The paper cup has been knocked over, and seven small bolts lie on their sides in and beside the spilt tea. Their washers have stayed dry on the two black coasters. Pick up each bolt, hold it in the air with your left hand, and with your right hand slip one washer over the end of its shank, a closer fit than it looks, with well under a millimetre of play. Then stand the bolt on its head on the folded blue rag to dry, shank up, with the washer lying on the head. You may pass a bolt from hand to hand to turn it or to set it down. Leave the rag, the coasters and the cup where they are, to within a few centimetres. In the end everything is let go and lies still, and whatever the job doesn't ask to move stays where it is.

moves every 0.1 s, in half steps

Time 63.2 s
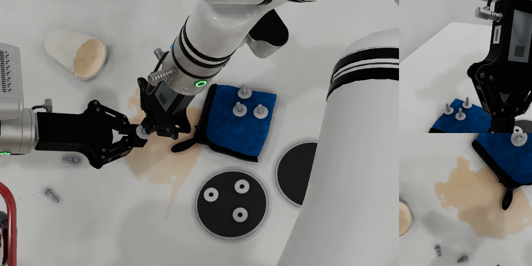C563 R456686342452587501549528417003e523577315 L454691342582556516520499402011e360625285

L500500500500500500511
L498498500500500500508
L496496501
R516500514505492491497 L465498497505504509500
R533500527508486485497 L437500496511508521500
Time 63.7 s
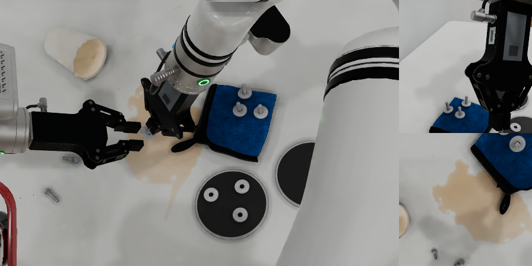C563 R458687344455589500553527419003e522577315 L451690341580558515517502402020e358624285

R520496525506490489497 L447504498509506517500
R522508527506488489497 L448510502509508517500
R531520534510484484498 L437518498509512521500
R530518534508488485497 L441516499509510519500
R523520529508486485497 L443516501509510521500
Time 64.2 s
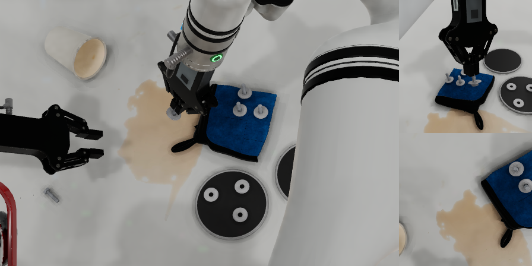C563 R465690351466594503564525428003e517578316 L437693340571569514508512401020e351617285

R528526534511482480497 L437522498510516525500
R528528534513478478498 L433524500512518528500
R523528531511478478497 L438522502510518529500
R518528526511480478497 L447520500510520529500
R516526524512478476497 L450518504510520529500
